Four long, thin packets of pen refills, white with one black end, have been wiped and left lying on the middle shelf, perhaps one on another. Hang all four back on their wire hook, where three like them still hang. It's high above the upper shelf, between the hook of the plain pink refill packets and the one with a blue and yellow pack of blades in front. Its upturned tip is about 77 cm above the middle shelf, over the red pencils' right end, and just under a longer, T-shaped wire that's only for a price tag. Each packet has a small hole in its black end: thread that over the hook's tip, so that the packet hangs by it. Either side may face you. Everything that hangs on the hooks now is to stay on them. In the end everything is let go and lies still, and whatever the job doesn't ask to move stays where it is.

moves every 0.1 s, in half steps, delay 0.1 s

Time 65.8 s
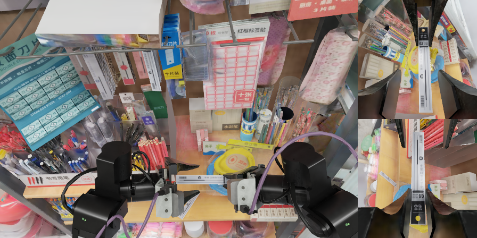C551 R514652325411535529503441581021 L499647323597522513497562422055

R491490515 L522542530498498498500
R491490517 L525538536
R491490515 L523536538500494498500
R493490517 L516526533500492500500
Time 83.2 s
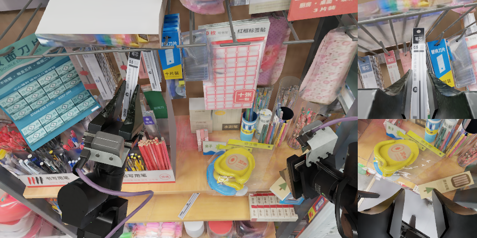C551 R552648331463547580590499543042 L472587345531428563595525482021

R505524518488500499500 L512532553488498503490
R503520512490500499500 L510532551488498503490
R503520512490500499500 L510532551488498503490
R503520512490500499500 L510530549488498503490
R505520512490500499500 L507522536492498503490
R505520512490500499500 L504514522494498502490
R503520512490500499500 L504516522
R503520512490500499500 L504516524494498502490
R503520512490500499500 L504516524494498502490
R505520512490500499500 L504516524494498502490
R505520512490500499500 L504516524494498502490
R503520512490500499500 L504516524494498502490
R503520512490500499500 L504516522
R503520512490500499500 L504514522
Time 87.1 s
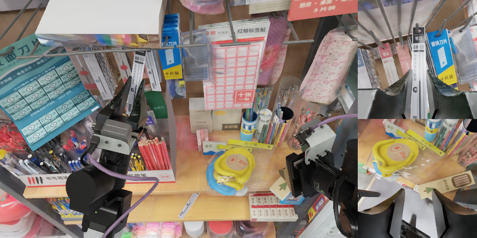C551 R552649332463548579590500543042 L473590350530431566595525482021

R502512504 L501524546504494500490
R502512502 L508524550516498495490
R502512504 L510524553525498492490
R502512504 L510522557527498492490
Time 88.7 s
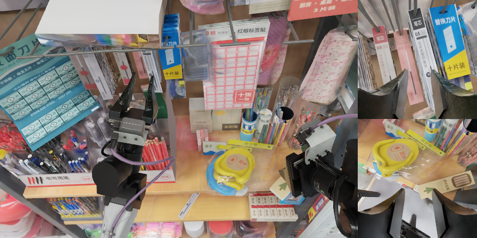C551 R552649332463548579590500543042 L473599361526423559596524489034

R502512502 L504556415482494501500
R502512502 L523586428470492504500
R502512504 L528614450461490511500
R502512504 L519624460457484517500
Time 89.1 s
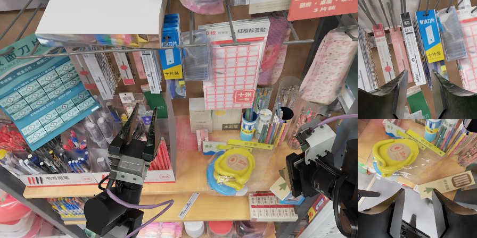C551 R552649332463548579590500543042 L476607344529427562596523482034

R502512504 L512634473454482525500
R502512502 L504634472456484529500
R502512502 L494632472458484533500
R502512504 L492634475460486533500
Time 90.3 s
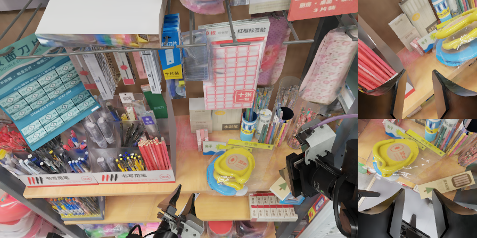C551 R552649332463548579590500543042 L492675328550486585577552463038

R502512502 L534624494482490503500
R502512504 L540622493482492501500
R502512504 L538616493484494497500
R502512504 L536614495483496493500
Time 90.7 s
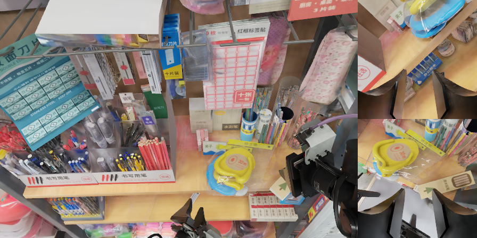C551 R552649332463548579590500543042 L497698327547498588570561463039

R502512502 L534614500481498491500
R502512502 L536614501479502489500
R502512504 L533614512475502490505
R502512504 L533614516471506488505
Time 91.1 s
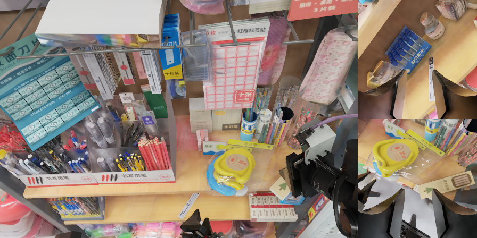C551 R552649332463548579590500543042 L500721328545510589563566461039

R502512504 L532606532465508483505
R502512502 L535598544458510477500
R502512504 L540570559457512463500
R502512504 L553544566458516453500
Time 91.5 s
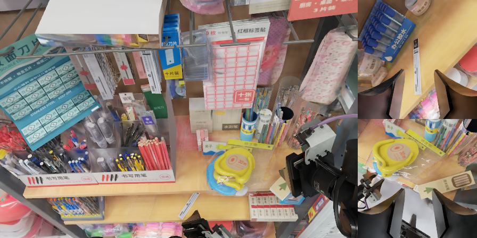C551 R552649332463548579590500543042 L498743335540529587560564451044

R502512504 L551518568466520442500
R502512504 L551496568475520436500
R502512502 L546480559483520435500
R502512504 L540472551489518439500
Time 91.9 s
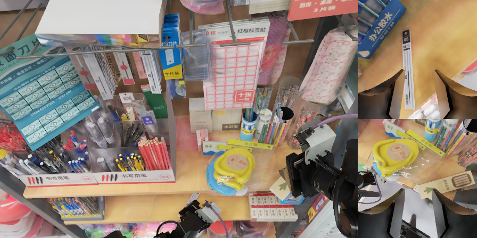C551 R552649332463548579590500543042 L495754348541542581570542442044

R502512504 L533464546496514440500
R502512504 L523464542498510444500
R502512504 L515464539498506448500
R502512504 L507462538500504448500
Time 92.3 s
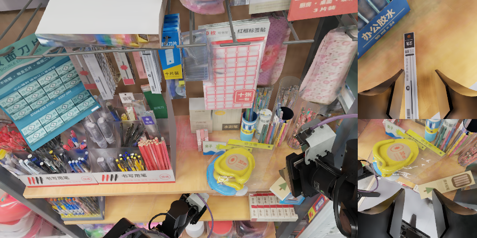C551 R552649332463548579590500543042 L493757355548541577578520440044

R502512502 L506462534502504452500
R502512502 L506464528503502458500
R502512504 L518460521508506467500
R502512504494500498500 L523456516512508475500
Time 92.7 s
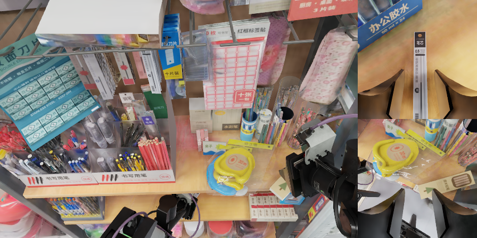C551 R552649332463548579590500543042 L490758358551538577582503443044

R502512504 L519470511509504485500
R502512504 L509484507506500494500
R502512504 L507486508504498496500
R504512504 L507486508506498496500
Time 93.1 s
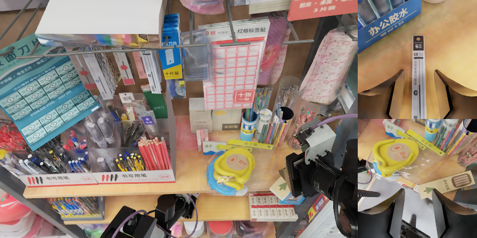C551 R552649332463548579590500543042 L490757359554536576582500443044

R504512504 L507484510506498496500
R504512504494500498500 L507482510506498494500
R502512504 L507482510506498494500
R502512504 L507482510506498494500
R502512502 L507482510506500496500
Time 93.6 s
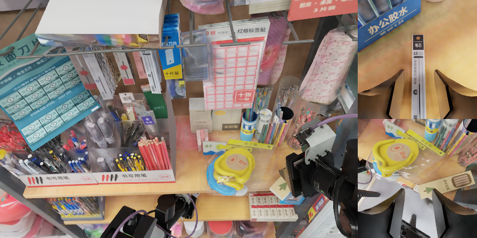C551 R552649332463548579590500543042 L490757358554537576582499443044

R502512504 L507482510506500496500
R502512504 L507484510506500496500
R502512504 L507482512508500495500
R502512502 L507482512508498495500
R502512502 L507482512508498495500
R502512502 L507482512508498495500
R502512502 L505490514508498495500
R502510502 L505500516508498495500
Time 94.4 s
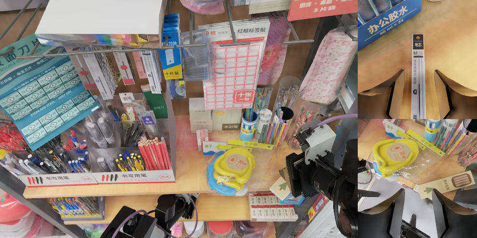C551 R552649332463548579590500543042 L490757358553537576582499443044

R502510502 L503514508504498498500
R500510502 L502518504502498498500
R500508498 L500522496500498500500
R500506496 L493538486492498503500
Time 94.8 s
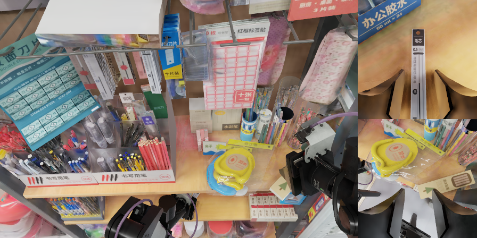C551 R552650333463549579591501542042 L490761358553538576582499443044

R500506496 L488552479484498505500
R498506498 L486566471478498508500
R498506496 L488564469477498510500
R498506496 L485564465473498510500
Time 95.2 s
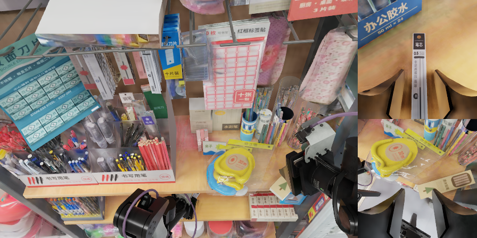C551 R552650333463549579591501542042 L491761360554533577582499443044

R500506496 L483564463473498512495
R500506496 L483562465473498512495
R500506498 L485560465473498512478
R498506496 L486558467475498512480
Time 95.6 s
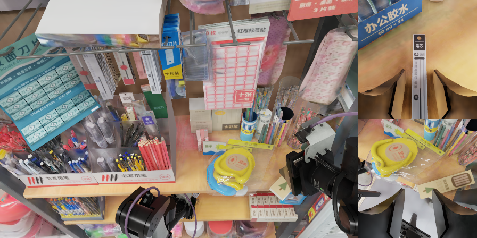C551 R552650333463549579591501542042 L491761360554533578582499443038

R498506496 L486556469475498510476
R498506496 L486554471477498510486
R500506498 L488546477481500509489
R500506498 L493540480482500507490
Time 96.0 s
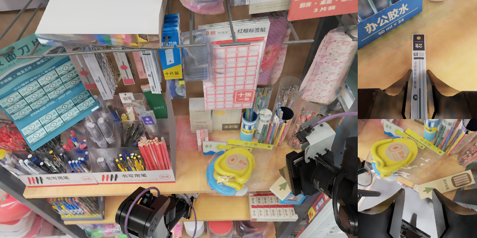C551 R552650333463549579591501542042 L491761360554533578582499443021

R500506496 L497516488490500505490
R498506496 L502494498496500502490
R498506496 L502476498500500498490
R498506496 L500464498504500496490
R500506496 L502470500504500496490
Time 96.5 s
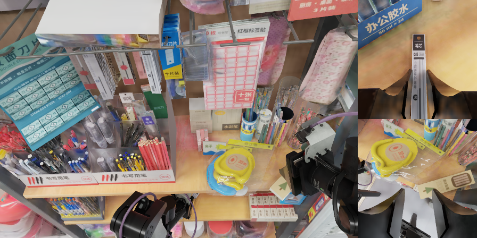C551 R552650333463549579591501542042 L491759359554534577582499443021

R500506498 L502484500
R498506496 L502496502500500498490
R498506496 L504492506504500498490
R498506496 L505486508506500496490
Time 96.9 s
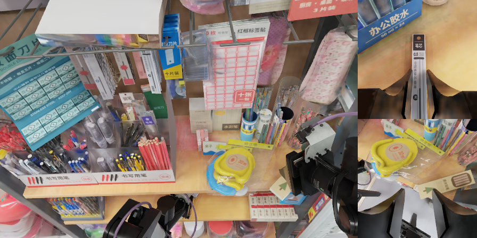C551 R552650333463549579591501542042 L490757359554533578582499443021

R500506498 L505486508506500496490
R500506498 L505486508506500496490
R500506496 L505486508506500496490
R498506496 L505486508506500496490
R498506496 L505486508506500496490
R498506496 L505486508506500498490
R500506498 L505488508506500498490
R500506498 L504490506
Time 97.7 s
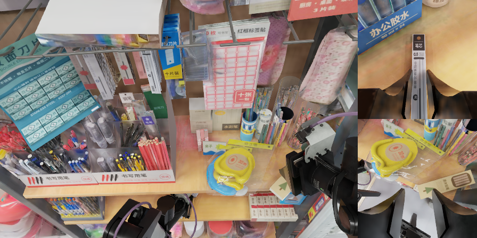C551 R552650333463549579591501542042 L491756359554532578583499444021

R500506496 L504492506
R498506496 L502494506
R500506496 L502494504
R500506498 L502494504
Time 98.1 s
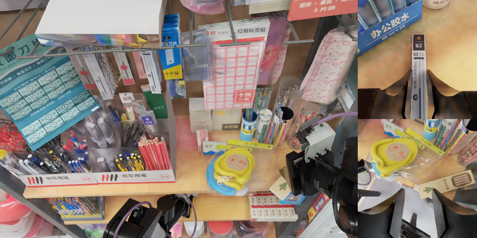C551 R552650333463550579591501542042 L491756359554531578583499444021

R500506498 L502494504
R498506498 L502494504
R498506496 L502494504
R498504496 L502494504
R500506498 L502494504
R500506498 L502494504
R500504498 L502496504
R498506498 L502496504
R498504498 L522492496506504506490
R498504498 L541490489511508513490
R500504498 L568486473515514519490
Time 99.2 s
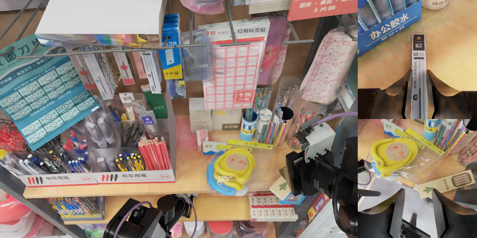C551 R552650333463550579591501542042 L492756359555531578582500442021

R500504498 L580482466520518525490
R500504498 L585474454524518526490
R500504498 L586470444526518528490
R500504498 L579460432528518524490
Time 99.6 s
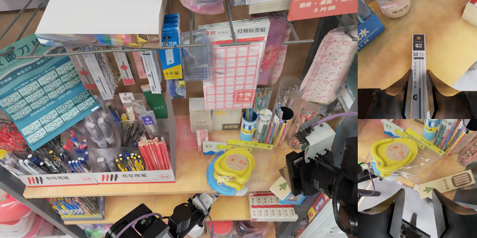C551 R552650333463550579591501542042 L508754349565530570571511430021

R500504496 L569454427530518522490
R500504496 L551436428529518512490
R498504498 L543422429530518504490
R498504498 L529404436530520494490
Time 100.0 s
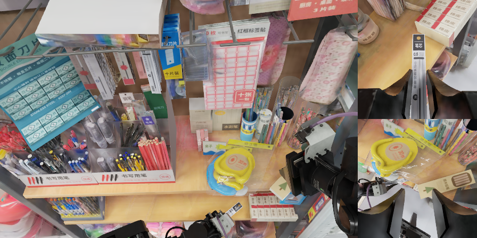C551 R552650333463550579591501542042 L521745333576523561557524421021

R498504498 L521398436529522490490
R500504498 L510390441529526484490
R500504498 L505388437529528482490
R500504498 L498382446529528482490
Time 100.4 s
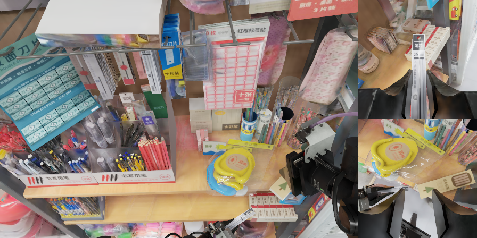C551 R552650333463550578591501542042 L525725322585502552550528418021

R500504498 L494380446531528482490
R500504498 L484372467531522484490
R500504498 L478364480533516484490
R500504498 L472366496531506488490
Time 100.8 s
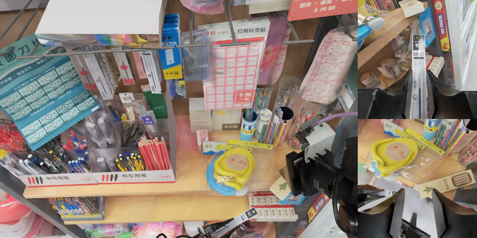C551 R552650333463550578591501542042 L522704316589479541546531417021

R500504498 L465370509529500492490
R500504498 L461378517526494496490
L455378521522490496490
L454380523518488499490
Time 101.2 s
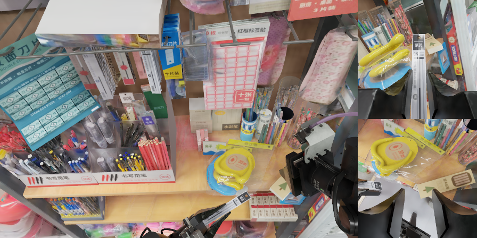C551 R552650332463550578591500542042 L516681319584463541553535423021

L452382526514486499490
L452386530510484499490
L454392529506484500490
L456396531504482500490
